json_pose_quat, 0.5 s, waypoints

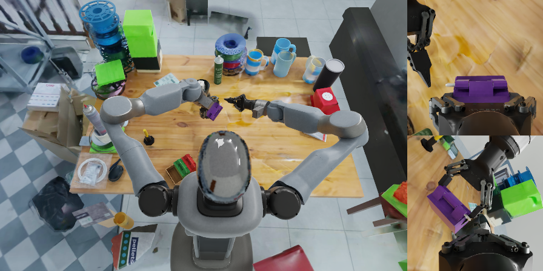R 604 -56 198, 50 80 -34, 53 4 85, 0. L 569 4 132, 23 -38 -90, -69 58 -43, 94. Camera -190 39 1229, 48 2 -88, 2 -100 -1
{"right": {"position": [0.604, -0.056, 0.198], "rotation": [0.033, 0.393, 0.719, 0.572], "gripper": 0.000}, "left": {"position": [0.569, 0.004, 0.132], "rotation": [0.031, -0.397, 0.889, -0.225], "gripper": 0.094}}

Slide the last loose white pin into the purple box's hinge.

{"right": {"position": [0.603, -0.056, 0.197], "rotation": [-0.159, 0.610, 0.550, 0.548]}, "left": {"rotation": [0.032, -0.396, 0.889, -0.226], "gripper": 0.053}}
